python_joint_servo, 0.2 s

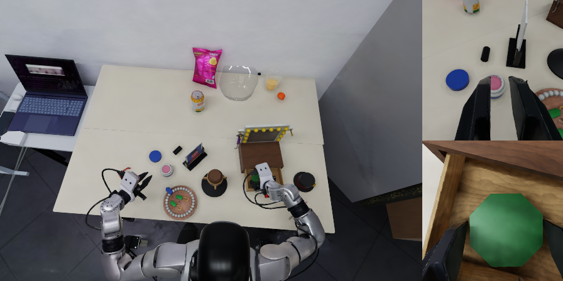R joints -42 -59 31 -11 95 64 -33, 308 -160 43, 47 19 -86, 38 -92 0, 67. L joints 17 58 48 -20 -45 44 -53, 257 284 173, 77 -47 -42, -52 -85 0, 16. Camera 56 42 1001, 40 2 -92, 7 -100 1
right.servo_j([-0.742, -1.038, 0.538, -0.191, 1.653, 1.120, -0.575])
right.gripper.move(0.067)
left.servo_j([0.293, 1.007, 0.844, -0.347, -0.792, 0.773, -0.921])
left.gripper.move(0.016)

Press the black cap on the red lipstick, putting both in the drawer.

right.servo_j([-0.742, -1.037, 0.542, -0.190, 1.652, 1.122, -0.572])
left.gripper.move(0.017)
